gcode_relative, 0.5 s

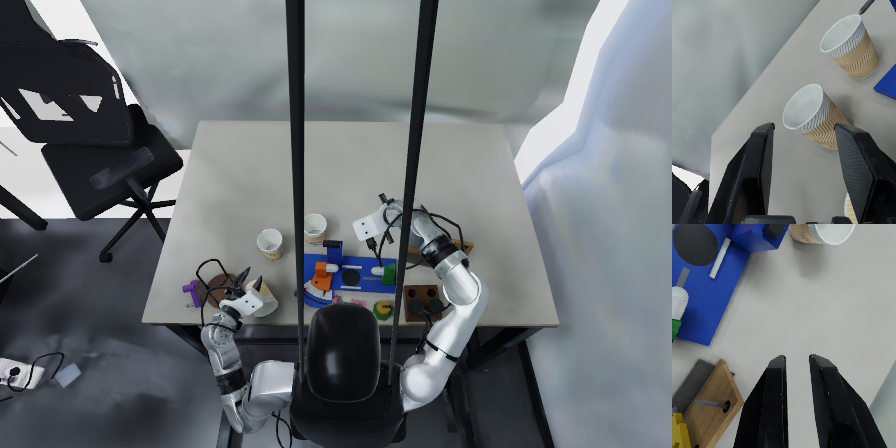R 381 -68 238, 36 32 -88, 77 43 47, 10. L 270 234 153, 93 -31 -18, -35 -64 -69, 35. Camera -117 3 1061, 51 3 -86, 3 -100 -2

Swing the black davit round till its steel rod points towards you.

T1 G91 G1 X5.9 Y59.3 Z-29.7 A15.0 B6.1 C-12.2 S0.0
T2 G91 G1 X0.0 Y0.0 Z0.0 A0.0 B0.0 C0.0 S36.0
